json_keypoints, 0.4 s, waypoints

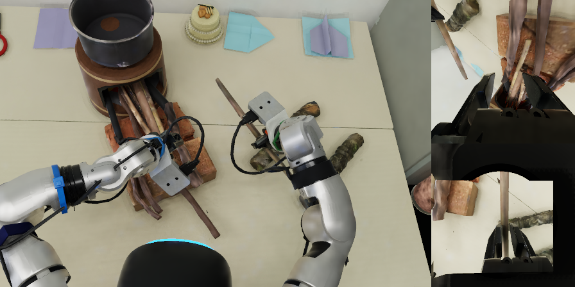R 396 -144 118, 36 27 -89, 67 -74 4, 13. L 353 51 134, 53 -27 -80, -43 73 -54, 46. Camera 6 -10 847, 45 -4 -89, 6 -100 7
{"right": {"points": [353.4, -175.6, 225.8, 385.2, -131.1, 117.7, 407.5, -156.0, 119.2]}, "left": {"points": [289.0, 84.1, 230.2, 339.1, 75.2, 116.6, 367.3, 27.2, 151.9]}}

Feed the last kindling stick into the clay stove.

{"right": {"points": [353.3, -156.0, 228.2, 377.7, -98.0, 125.5, 390.3, -113.0, 122.0]}, "left": {"points": [224.5, -28.7, 227.6, 291.1, -41.2, 123.2, 313.0, -88.6, 163.8]}}
